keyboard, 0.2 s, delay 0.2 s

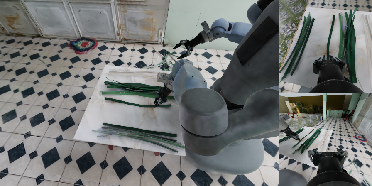R 245 581 768, -81 57 -11, -14 -1 99, 103. L 95 694 428, -34 94 -4, -1 3 100, 23. Camera 722, 0 80 60, 100 0 0

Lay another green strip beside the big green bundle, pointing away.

L> d6 f1 s48 e3
